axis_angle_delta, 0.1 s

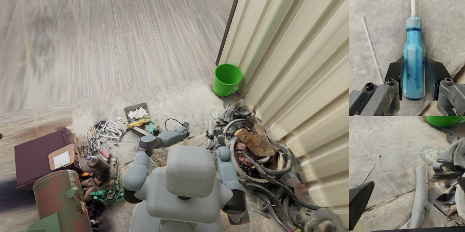R 546 -221 233, 82 10 -57, 14 -99 2, 101. L 595 -14 22, 43 -13 -90, -31 -95 -1, 25. Camera -122 49 1625, 48 3 -88, 11 -99 2

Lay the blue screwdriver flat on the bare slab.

left rotation: -0.35 0.51 0.78 0.1; gripper: 0.0
